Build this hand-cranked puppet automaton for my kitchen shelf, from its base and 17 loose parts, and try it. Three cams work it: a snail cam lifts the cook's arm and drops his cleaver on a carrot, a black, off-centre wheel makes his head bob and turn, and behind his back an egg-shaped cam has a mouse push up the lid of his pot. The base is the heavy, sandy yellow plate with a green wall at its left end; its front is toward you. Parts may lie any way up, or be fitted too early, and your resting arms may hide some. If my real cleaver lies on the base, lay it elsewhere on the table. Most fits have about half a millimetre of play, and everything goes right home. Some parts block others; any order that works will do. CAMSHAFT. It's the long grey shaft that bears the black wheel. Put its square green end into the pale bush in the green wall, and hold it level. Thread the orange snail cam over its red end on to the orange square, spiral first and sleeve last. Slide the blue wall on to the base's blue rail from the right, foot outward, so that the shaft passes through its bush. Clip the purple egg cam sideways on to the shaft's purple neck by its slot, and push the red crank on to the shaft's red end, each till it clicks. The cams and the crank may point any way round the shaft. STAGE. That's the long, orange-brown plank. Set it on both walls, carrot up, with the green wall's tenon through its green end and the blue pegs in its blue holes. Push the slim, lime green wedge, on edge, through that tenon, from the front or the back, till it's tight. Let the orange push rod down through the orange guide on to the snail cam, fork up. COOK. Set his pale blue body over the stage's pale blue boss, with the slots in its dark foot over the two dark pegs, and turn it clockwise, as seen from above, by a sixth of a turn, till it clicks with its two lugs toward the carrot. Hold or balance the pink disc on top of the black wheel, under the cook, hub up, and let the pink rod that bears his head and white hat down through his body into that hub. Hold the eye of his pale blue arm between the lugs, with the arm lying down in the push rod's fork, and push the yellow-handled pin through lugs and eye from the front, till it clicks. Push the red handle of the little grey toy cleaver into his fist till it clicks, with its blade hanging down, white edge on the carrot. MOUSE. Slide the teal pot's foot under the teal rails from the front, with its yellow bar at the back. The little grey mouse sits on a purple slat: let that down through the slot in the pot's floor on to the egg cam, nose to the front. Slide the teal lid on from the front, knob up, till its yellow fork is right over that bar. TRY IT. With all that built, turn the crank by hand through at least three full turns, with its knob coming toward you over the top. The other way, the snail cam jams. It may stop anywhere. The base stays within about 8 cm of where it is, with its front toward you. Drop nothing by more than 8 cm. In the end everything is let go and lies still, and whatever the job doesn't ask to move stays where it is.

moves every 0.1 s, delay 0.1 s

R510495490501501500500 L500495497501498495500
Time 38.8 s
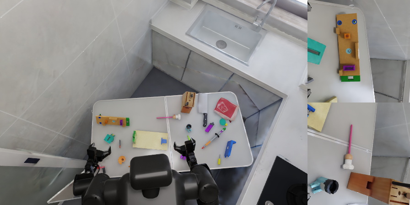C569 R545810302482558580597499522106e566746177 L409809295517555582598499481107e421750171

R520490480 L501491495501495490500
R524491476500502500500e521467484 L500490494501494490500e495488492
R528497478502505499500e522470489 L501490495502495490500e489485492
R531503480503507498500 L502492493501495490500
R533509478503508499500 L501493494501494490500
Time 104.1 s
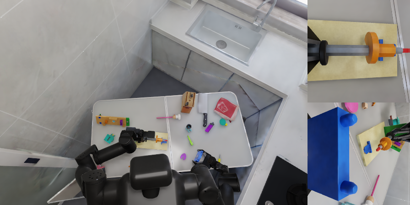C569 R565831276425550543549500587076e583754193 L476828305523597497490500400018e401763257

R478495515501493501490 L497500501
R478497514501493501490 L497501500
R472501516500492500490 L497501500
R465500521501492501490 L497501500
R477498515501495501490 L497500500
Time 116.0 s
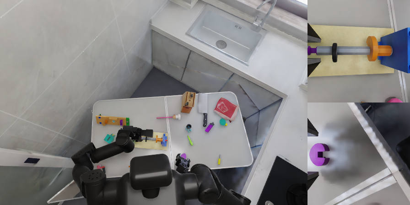C569 R550840272525587543413500550057e597750204 L473819306523597497490500400026e398760259

R502506504
R502506505
R502505504
R502502503500500500472
R501501501500500500472
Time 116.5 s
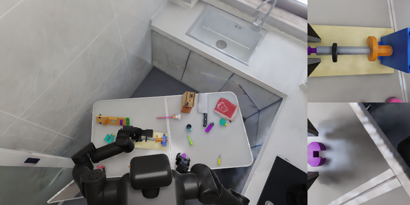C569 R551842274525587543413500550049e596751204 L473819306523597497490500400026e398760259

R501500501500500500480
R501500501500500500490
R501500501500500500490
R501500501501500500490
hold
hold
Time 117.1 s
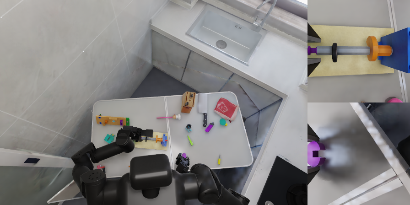C569 R551842274524587543413500550040e597751204 L473819306523597497490500400026e397759259

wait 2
L500492500502507499500
L499484499504514497500
R496487502504494502490 L499480500505517496500
R492475503508489504490 L499481501505517496500
R487470503511486506490 L501480501505518496500
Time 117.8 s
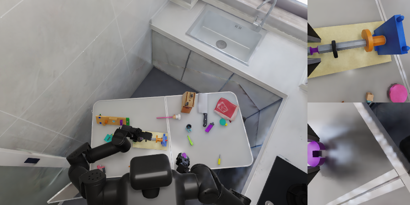C569 R550837275519584550410494543040e600747205 L473812304527596497468506405026e391755259

R484470503511485507490 L501480500505518496500
R479470503511485507490 L501478499506518496500
R476469505511485507490 L501478499506518496500
R473471505510486506490 L502478499505516496500
R474472507509487505490 L502479500505515496500
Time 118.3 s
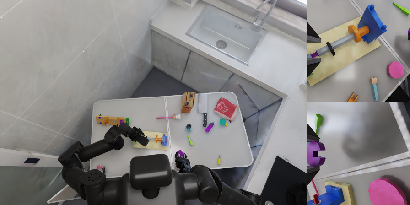C569 R539822278494573568404477515040e608738207 L475802303533594495440517421026e385749259

R479479505507491505490 L502484500504511497500
R478480506507491505490 L502485500503510497500
R474478506508489505490 L503483498503513497500
R476479507507490504490 L502484501504511498500
R475480507507490504490 L501484501504511498500
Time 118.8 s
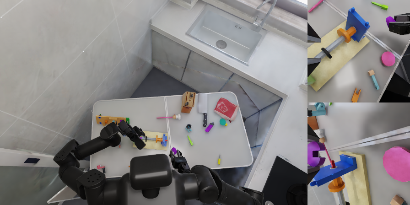C569 R528812281475562574405469495040e610737210 L476795302537593494426525437026e383745261

R471478509509489505490 L502483498504513497500
R475481508508490505490 L501485500504511497500
R475482508508490505490 L502485500504512497500e501499503
R471480509509489505490 L503484499504514497500e503499505
R476484508507491504490 L503486499503511498500
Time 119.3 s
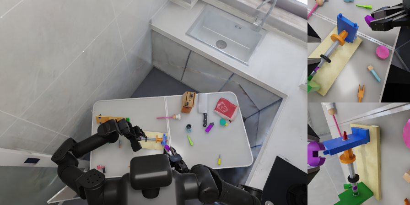C569 R515802285456548576411463472040e610739212 L478787300540591490415533458026e382742263

R475484508508490505490 L503486499503511498500
R470482509510487506490 L504484498504515496500
R479488507507492504490 L503489500504511497500
R480490508508491504490e493511502 L503490501504511498500
R475489507509488505490 L504489498504514497500
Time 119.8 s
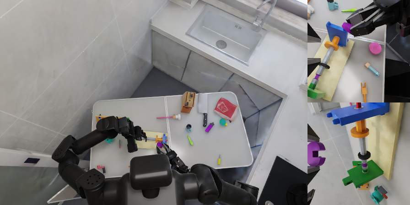C569 R502795288439533572422461451040e608743215 L479781298542590487410538479026e383741266

R484492508507492504490 L503491499503510497500
R486493507507492504490 L502494499503510498500
R484494504508491504490 L504495498503512497500
R486494506508492504490 L504495499503511497500
R492497503504495503490 L502497500502506499500
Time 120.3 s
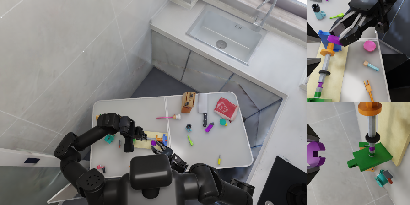C569 R494792291426519564434464434040e605748217 L481778297543589483410544500026e386740270

R493497503505495503490 L502498500502507499500
R491496502506493504490 L503499499502509498500
R492497503506493503490 L503500499502509498500
R494498503505494503490 L503500499502508498500
R494498502506492504490 L504501499503509498500
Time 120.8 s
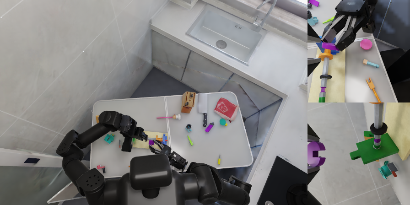C569 R491791291418509557444467424040e603751220 L482778296543588480412546514026e389740273

R495498502507491504490 L504503499503511497500
R496499503508491504490 L504505499503512497500
R498499502505495503490 L502503500502507499500
hold
R498499499 Le502504499
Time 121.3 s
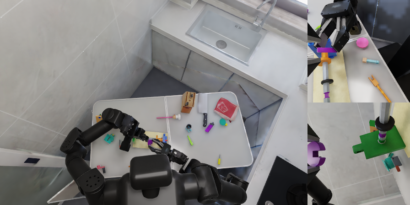C569 R490791292412500548454471416040e602754222 L483779296543588478417548528026e392741275

R498498499 Le502504498
R499498500
hold
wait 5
L504508499
L507514497
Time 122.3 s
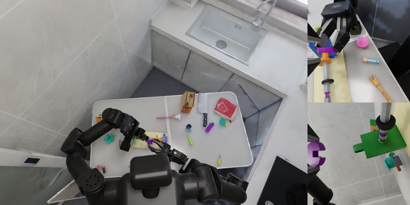C569 R489791292412500547455471416040e602754223 L483780296543588478417547528026e393743275

L508515495
L505509497
L504508498
L504508498
L504508497501500500500
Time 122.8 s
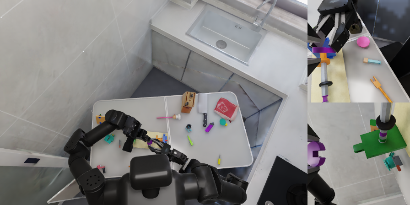C569 R489791292412500547455471416040e602754223 L486785295543588478417548528026e395745275

L503507497
L503505497
L503505498
L503506498
L503505498
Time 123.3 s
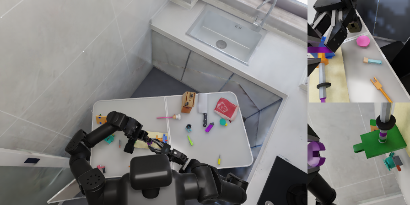C569 R489791292412500547455471416040e602754223 L487788294543588479417547529026e396747274

L502503499499500501474
L501501500499500500474
L500500500500500500484
L500500500500500500491
L500500500500500500491
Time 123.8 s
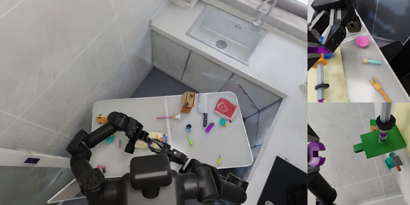C569 R489791292412500547455471416040e602754223 L488789293542588478417547529010e396748274

L500500500500500500491
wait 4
R499500500500500500514
R499500500500500500514
R500500500500500499511
hold
hold
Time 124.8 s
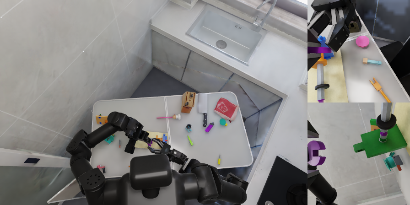C569 R489790292412500547455471416052e602754223 L488789293542588478417547529010e396748274

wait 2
R501501500
R501501499
R506500497
R510500494
R520500489 L497494503504497504491
R529500484 L495488505507495507491
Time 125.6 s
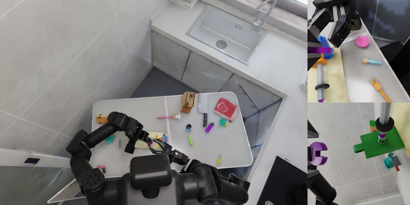C569 R494790290412500548454472416052e604751222 L487788294540589480415545528010e396747274

R527501484 L495486503507496506491
R524502488496504505500 L490502508509495508491
R525500491493508511500 L484517513512493511491
R525503493492509512500 L482526512510493510491
R523503495493509511500 L483529510508494509491
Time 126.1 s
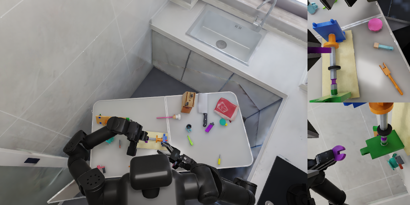C569 R507790285417494555451461422052e608745218 L481791300526597501406525524010e393747272

R519502496494508509500 L485527509507494508491
R522502497494508509500 L486528508507494508491
R527501498493509510500 L486531508508494509491e498504494
R523502497494507508500 L488527505506495508491e499503496
R526501497494507509500 L491525503507495508491
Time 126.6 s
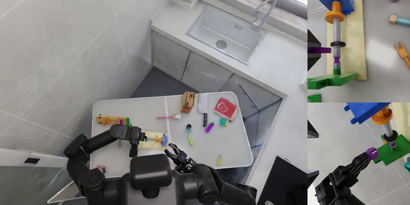C569 R519790285428487568449444435052e608743213 L474805305510598516402507516010e392750268

R534501499493509511500 L493526504509494509491
R526502498494507508500 L497521498506496507491
R525501498495506508500 L500510497502498503491
R533500500494508510500 L500503499
R528500500495507508500
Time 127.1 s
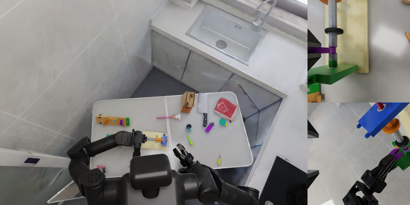C569 R535790286441484579451429449052e609740211 L472813306499597526401497510010e394752266

R528499500495507508500
R534499502494509510500 Le498495505
R527499501495507508500e504489495 Le498494506
R527499501495507509500e503489494
R531499501494509511500
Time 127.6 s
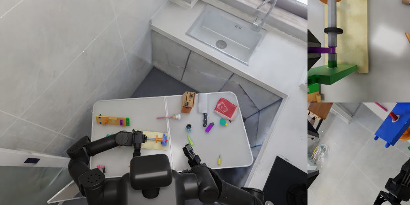C569 R550790287455484588458417463052e612734210 L472813306499597526401496510010e394752267

R523499500495507508500
R519499500495506507500
R519499501495507508500
R517499501496506508500
R511499500497504505500
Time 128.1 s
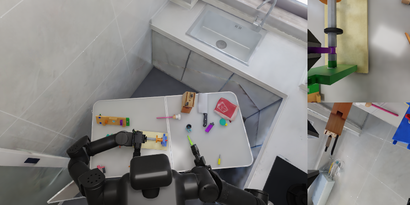C569 R561790288468487594467409476052e613730209 L472813306499597526401497510010e393751267

R510499501497504505500 Le498494505
R510499501497505506500 Le498494505
R508499500497505506500
R507499500497504505500
R507499500497504505500
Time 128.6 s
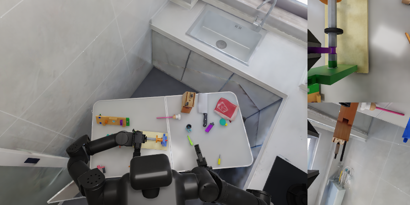C569 R565790288477490597474405484052e614727208 L472813306499597526401497510010e393750268

R504499500499503503500
R504500500497506506500
R507500500493509511500
R504499500495507509500
R501498500499502503500 Le499495504
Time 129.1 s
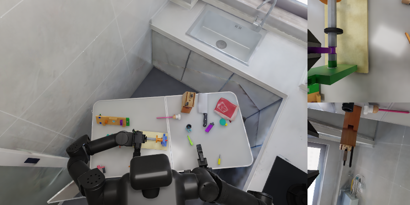C569 R568790288488495599484402493052e614726207 L472813306499597526401497510010e393750269

Le499495504
hold
hold
hold
L500502499499500499491
L499503498
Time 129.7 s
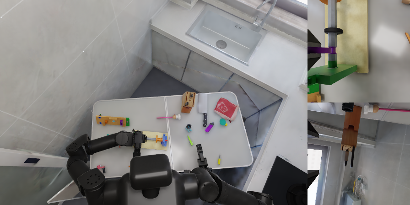C569 R568790288488495599484401493052e614726207 L472813306500597526401497510010e393749269

L498506499
L499510499
L499508499
L500505499
L501505500
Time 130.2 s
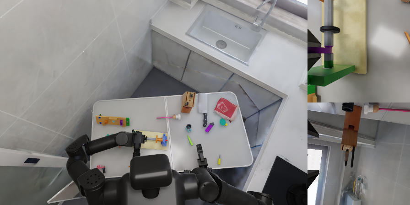C569 R568790288488495599484401493052e614726207 L471816306500597525400498509010e392749269

L500506499
L499506499
L499506500
L499506500
L499507500
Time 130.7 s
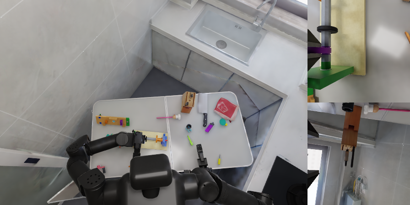C569 R568790288488495599484401493052e614726207 L471818306501597525400498510010e393750268

L499507500
L499506500
L499506500
L499506500
L499507500
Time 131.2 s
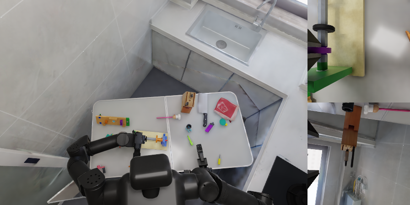C569 R568790288488495599484401493052e614726207 L471820306500597525400498510010e393750268

L499505500
L499504500
L499504500
L499504500
L499504500
L499504500
L499504500
L499504500
L499504500
L499504500
L499503500499500500514
L499503500499500500509
L499502499500500500507
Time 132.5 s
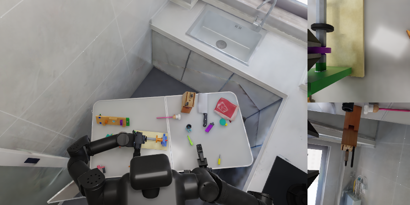C569 R568790288488495599484401493052e614726207 L471821306500597525400498510017e393750268

L500500499
L501494498
L500489497
L500477495
L499468495
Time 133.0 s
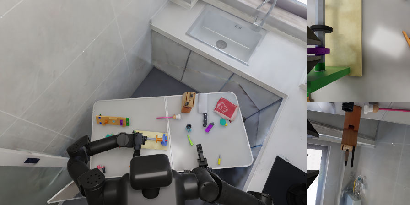C569 R568790288488495599484401493052e614726207 L471818304500597524401498510018e392749268

L494457496
L488451498
L478461504
L470475507
L467483507
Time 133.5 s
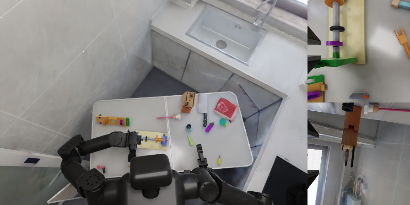C569 R568790288488495599484401493052e614726207 L463800302501597524401498510018e384741265

L467489509506499500517
L465495511512499499517
L471499506510500500512
L471502504510500500500
L469504507512500499500
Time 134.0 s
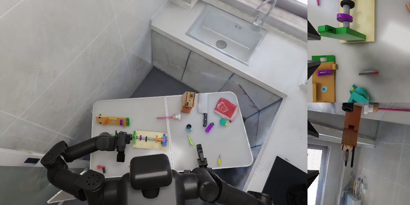C569 R568790288488495599484401493052e614726207 L448797307502592540400498510034e372731254

L468505505511499500500
L469507506511499499500
L468510507511500499500
L467512505510500500500
L469514505511499499500
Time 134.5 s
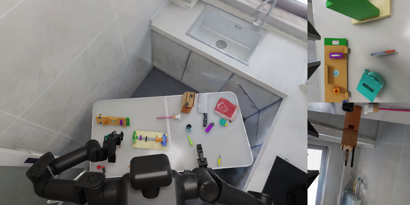C569 R568790288488495599484401493052e614726207 L432801312503581559400498509034e365722240

L467517506511499499500
L468518504509499500500
L469518506511499500500
L470519508512499499500
L473520505509499499500
